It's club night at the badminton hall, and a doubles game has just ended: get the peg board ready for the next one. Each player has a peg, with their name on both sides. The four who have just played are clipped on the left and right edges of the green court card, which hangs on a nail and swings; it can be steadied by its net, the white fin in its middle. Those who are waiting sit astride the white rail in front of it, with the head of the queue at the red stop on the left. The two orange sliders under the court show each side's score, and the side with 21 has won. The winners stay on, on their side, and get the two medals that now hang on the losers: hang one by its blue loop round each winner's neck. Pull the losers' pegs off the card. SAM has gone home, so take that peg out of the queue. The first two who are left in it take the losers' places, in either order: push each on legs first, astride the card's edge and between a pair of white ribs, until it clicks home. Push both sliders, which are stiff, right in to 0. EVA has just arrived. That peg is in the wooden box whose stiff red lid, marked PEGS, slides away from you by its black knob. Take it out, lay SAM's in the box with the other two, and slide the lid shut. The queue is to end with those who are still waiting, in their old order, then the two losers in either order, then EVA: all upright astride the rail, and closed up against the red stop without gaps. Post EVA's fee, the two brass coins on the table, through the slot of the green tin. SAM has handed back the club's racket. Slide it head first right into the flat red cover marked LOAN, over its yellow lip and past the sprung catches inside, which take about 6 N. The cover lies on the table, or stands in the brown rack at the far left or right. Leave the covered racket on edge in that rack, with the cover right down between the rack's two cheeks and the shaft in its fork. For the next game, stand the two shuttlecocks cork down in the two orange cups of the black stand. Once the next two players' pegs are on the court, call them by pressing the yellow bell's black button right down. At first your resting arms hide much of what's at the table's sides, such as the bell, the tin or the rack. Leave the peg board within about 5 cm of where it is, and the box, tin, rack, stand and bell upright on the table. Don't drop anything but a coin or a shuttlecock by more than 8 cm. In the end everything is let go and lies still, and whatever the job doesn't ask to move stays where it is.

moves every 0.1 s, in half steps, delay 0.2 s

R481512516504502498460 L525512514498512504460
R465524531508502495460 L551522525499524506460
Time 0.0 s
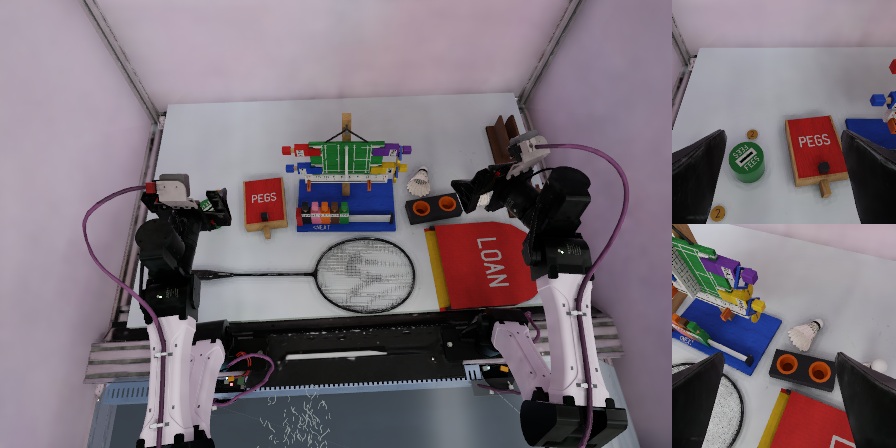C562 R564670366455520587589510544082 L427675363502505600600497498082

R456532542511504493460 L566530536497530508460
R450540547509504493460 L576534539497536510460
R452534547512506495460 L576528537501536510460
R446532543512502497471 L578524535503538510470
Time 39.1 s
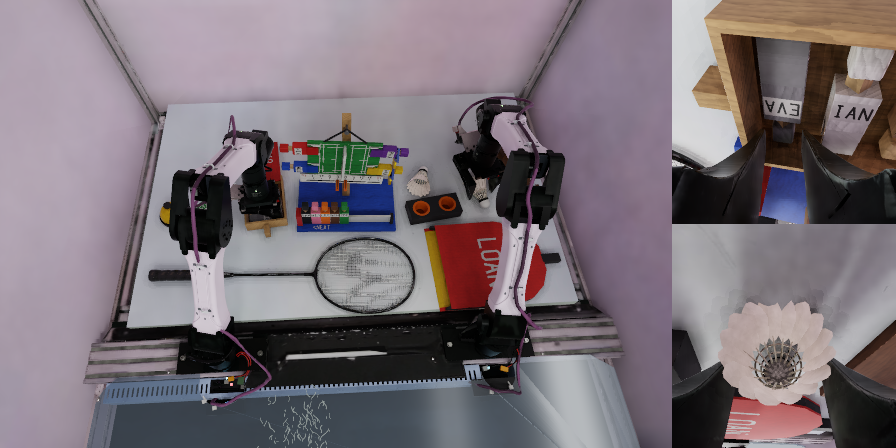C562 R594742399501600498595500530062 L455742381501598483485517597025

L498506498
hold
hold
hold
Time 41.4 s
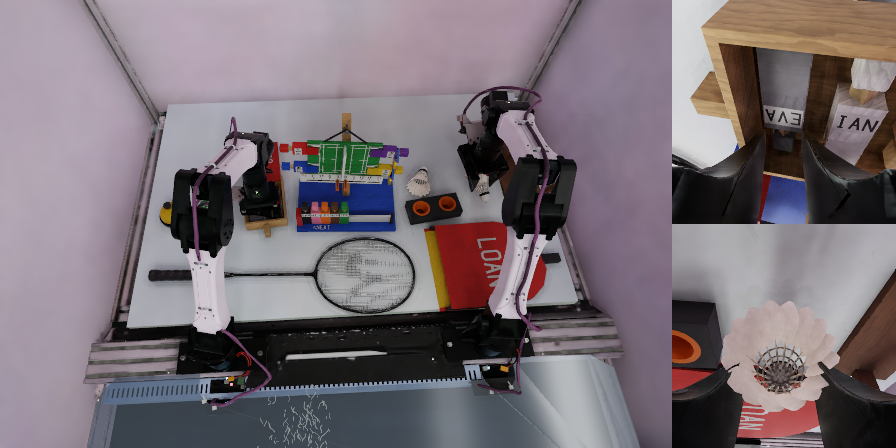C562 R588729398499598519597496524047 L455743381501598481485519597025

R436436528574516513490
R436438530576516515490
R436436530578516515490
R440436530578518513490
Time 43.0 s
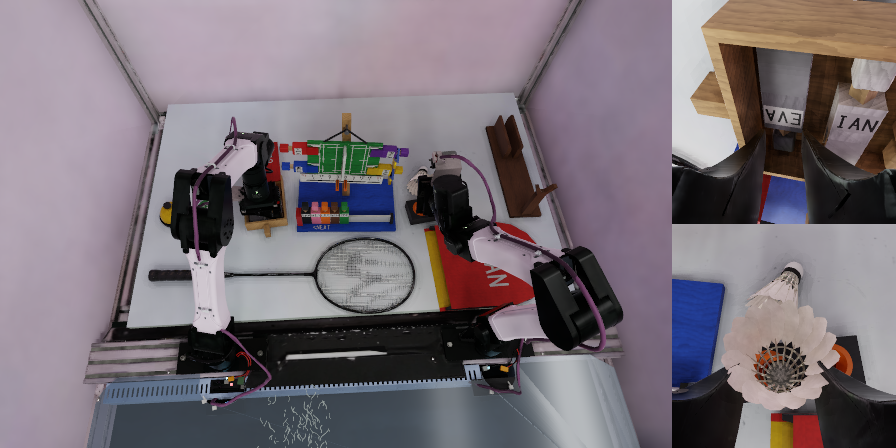C562 R555718389497540592600499504047 L455743381501598481485519597025

R482482504529510511490
R497492506523510510490
R507490509517510508490
R507490509517510508490
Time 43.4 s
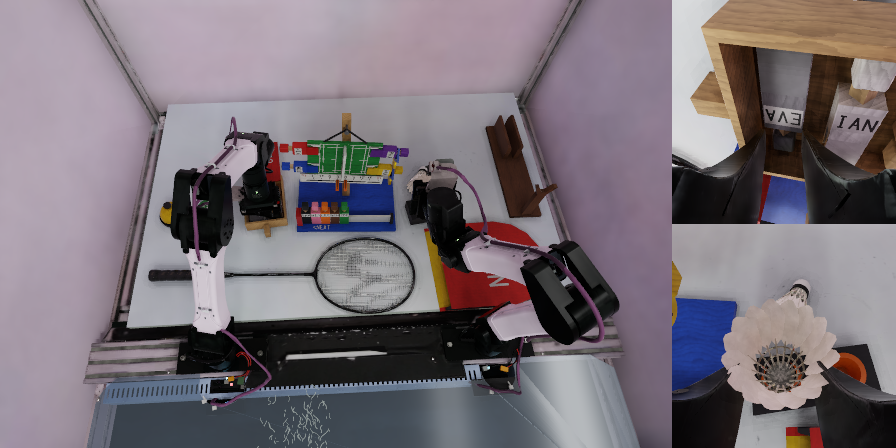C562 R551719388497531595600500504047 L455743381501598481485519597025

R507490507513508507490
R507494507513508507490
R507496505511506505490
R506496503511506505490
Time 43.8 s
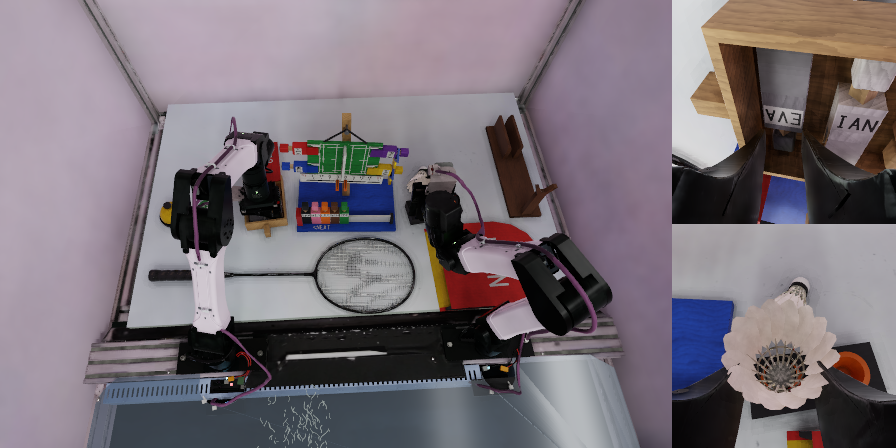C562 R551721388497530595600500503047 L455743381501598481485519597025

R506494503511506505490
R507486505513506507490
R505482506513506507490
R505480506513506507490
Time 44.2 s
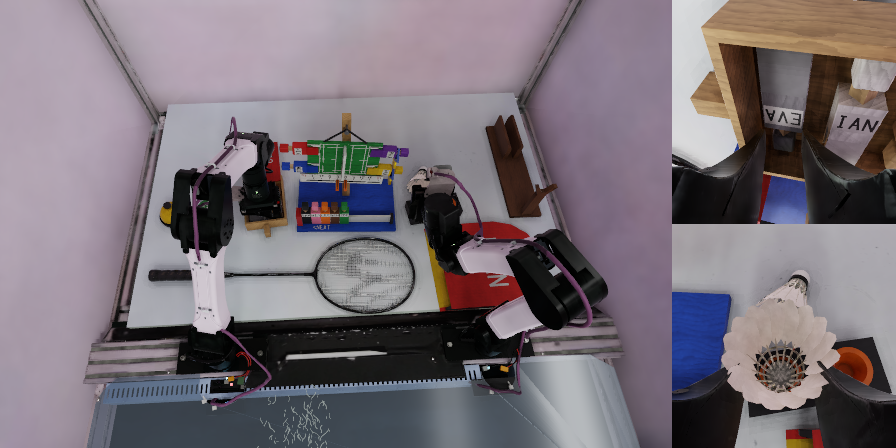C562 R551724388498531595600500503047 L455743381501598481485519597025

R505478506511506507490
R505480506511506505490
R505482506511506505490
R504484504509506505490
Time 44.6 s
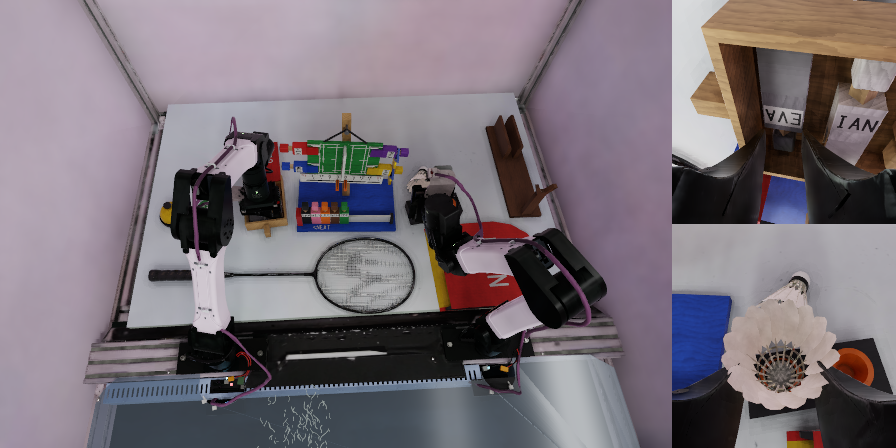C562 R552723388498529596600501502047 L455743381501598481485519597025

R502488504506504503490
R500494502
hold
hold
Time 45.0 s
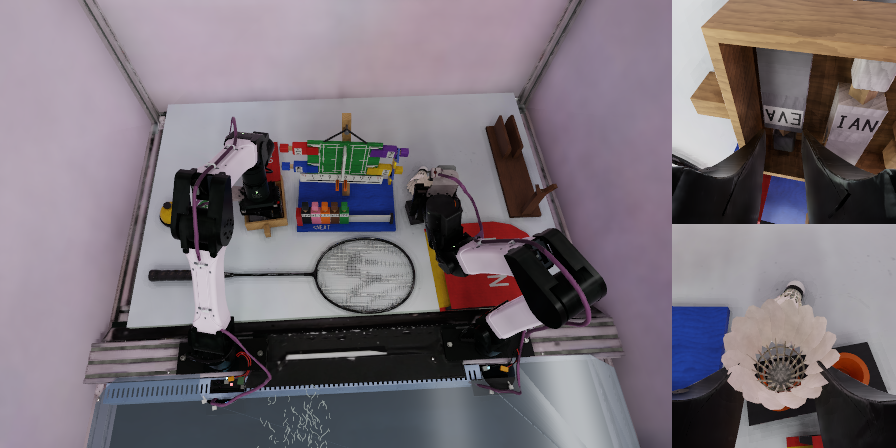C562 R552721389500525597600503499046 L455743381501598481485519597025

R498504498
R498504498
R500504498
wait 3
R500506500500500500490
R500508498502500502490
R500514498
R498512498
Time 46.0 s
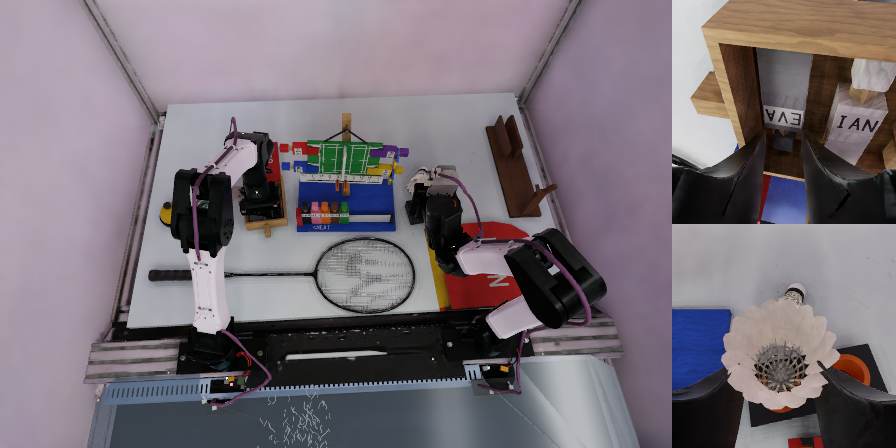C562 R552722389500526597600502499046 L455743381501598481485519597025

R496516502506500503490
R494518505509500505490
R496514504509500505490
R498508504506500503490
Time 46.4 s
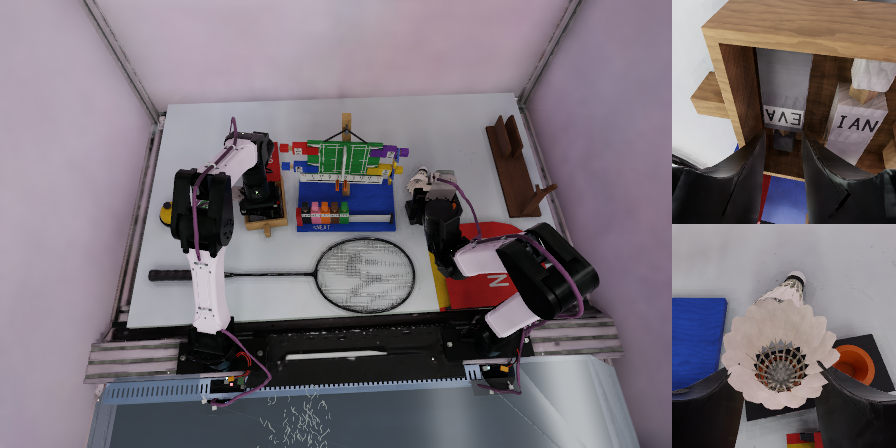C562 R552728388500527596600502500046 L455743381501598481485519597025

R497496506509500505490
R498498504506500503490
R498508502
R500510502502500500490
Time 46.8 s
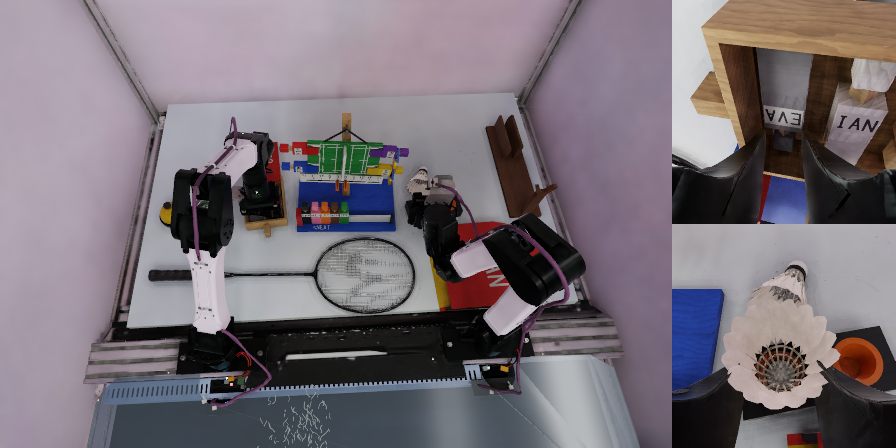C562 R552730388500526597600502500046 L455743381501598481485519597025

R500510502
R500512500
R502512498
R502512496
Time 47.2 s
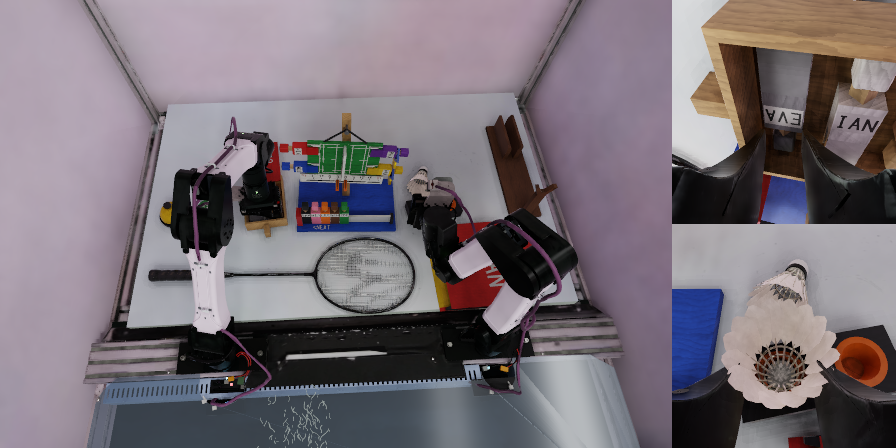C562 R552731388500524597600503499046 L455743381501598481485519597025

R502514496494498497490
R502514496494498497490
R502514496494498497490
R500514496494498497490
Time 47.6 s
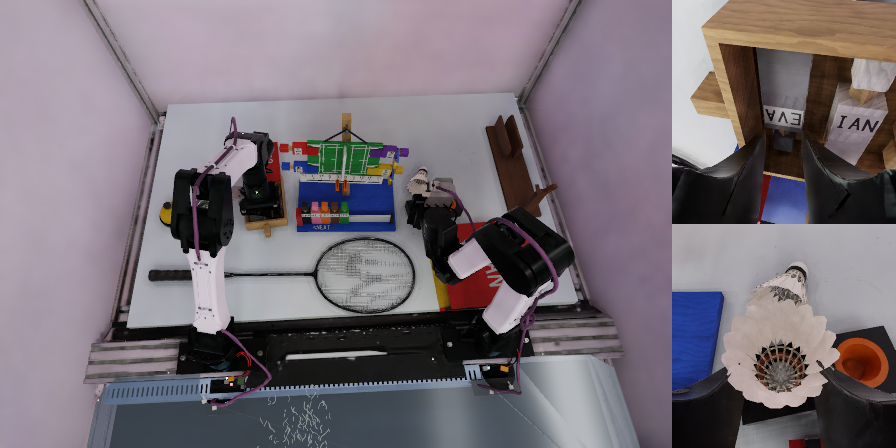C562 R552731388500523597600504499046 L455743381501598481485519597025

R502514496494498497490
R500512496494498497490
R500512496494498497490
R502512496494500497490
R502512496494500497490
R502512496494500497490
R502512496494500497490
R502508498496500498525 L500500500500500500475
R500502500498500500525 L500500500500500500475
R500502500500500500523 L500500500500500500483
R495480509509500505500 L500500500500500500484
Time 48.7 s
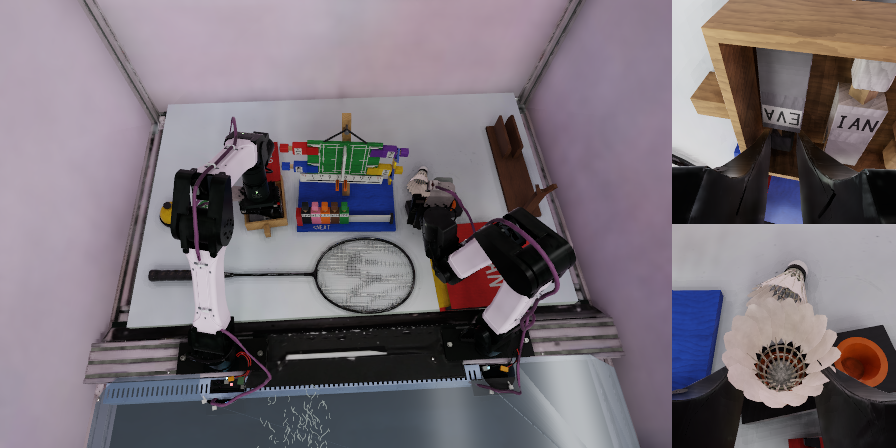C562 R553734387500528596600501500069 L455743381501598481485519597018

R502480480506502503500 L495474494496500500484
R510480453504506502500 L493450489490498503490
R505472425504502500500 L494428505496498500490
R500466416506498499500 L498414526504498500490
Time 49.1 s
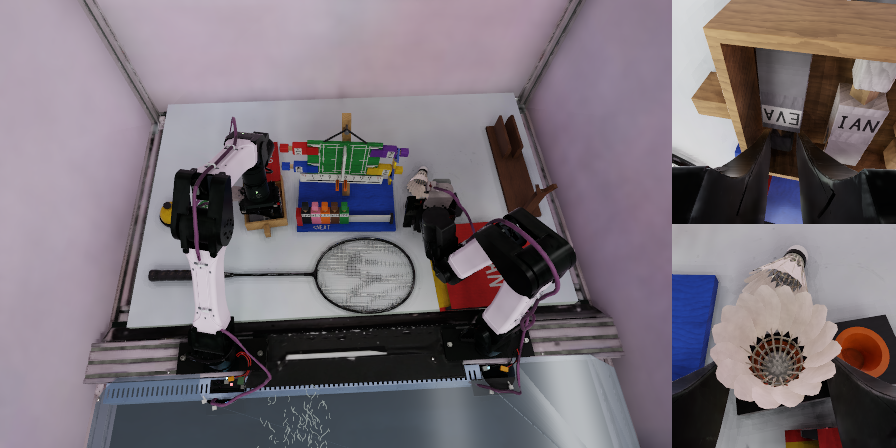C562 R553733385500529596600501500070 L454742380500598479485521597018

R494442438515490493500 L506408518511508491490
R493420463525484484500 L510406499514518483490
R488398477532476479500 L517412484520526474490
R482386478536470477500 L521402484533532467490
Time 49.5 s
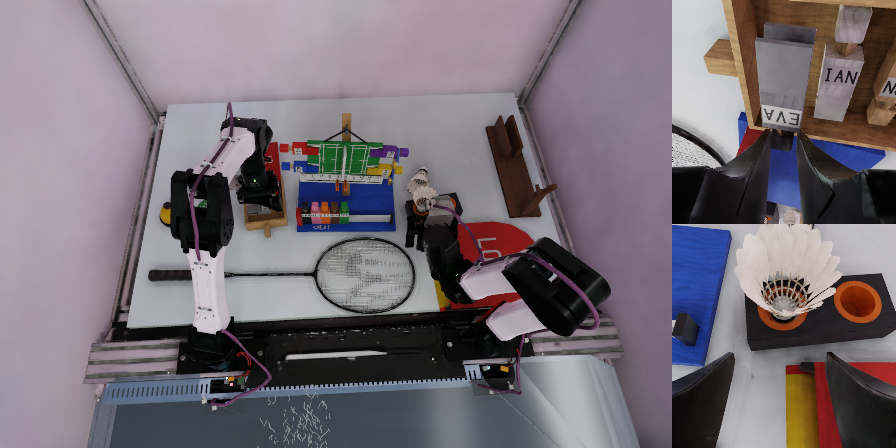C562 R551731372494531595600495508070 L455733383502598481487519597018

R476380474540464478500 L524398476541534464490
R466376475542460480500 L526400474545536462490
R462384475544458480500 L530406477544538460490
R456390478544456480500 L534410481544538460490
